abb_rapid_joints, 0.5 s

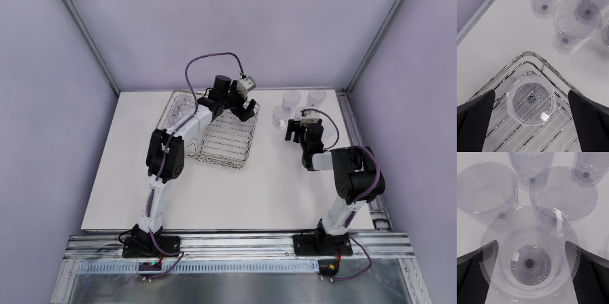R joints 5 102 40 45 4 1, 463 -273 79, 96 2 -29, 1 -100 -1, 81. L joints -28 135 117 -13 26 17, 532 -55 143, 48 -75 -46, -85 -52 -4, 85. Camera -163 16 948, 51 1 -86, -1 -100 -2
T_ROB_R: MoveAbsJ [5.3,102.4,39.6,45.5,4.3,1.5], vmax, fine, tool0;
T_ROB_R: g_MoveTo 80.6;
T_ROB_L: MoveAbsJ [-28.4,134.7,117.1,-13.2,25.6,16.9], vmax, fine, tool0;
T_ROB_L: g_MoveTo 85.1;

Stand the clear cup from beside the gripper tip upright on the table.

T_ROB_R: MoveAbsJ [5.2,102.2,38.8,46.1,3.6,0.7], vmax, fine, tool0;
T_ROB_R: g_MoveTo 61.5;
T_ROB_L: MoveAbsJ [-28.2,135.3,117.0,-13.2,26.0,17.1], vmax, fine, tool0;
T_ROB_L: g_MoveTo 84.8;
